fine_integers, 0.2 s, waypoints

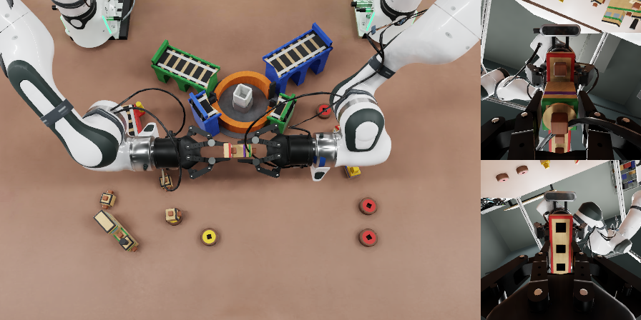R 550 -28 239, -2 100 0, -94 -2 33, 31. L 550 15 239, 2 -100 -1, 94 2 -34, 41. Camera 859 22 1059, -33 -1 -94, 0 100 -1
54991,-2776,23946,-10472,14513,14690,3136,54980,1492,23943,10145,14812,-14418,4061

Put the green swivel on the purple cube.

54961,-2820,23907,-10467,14519,14690,3,54967,1571,24047,10189,14704,-14389,8
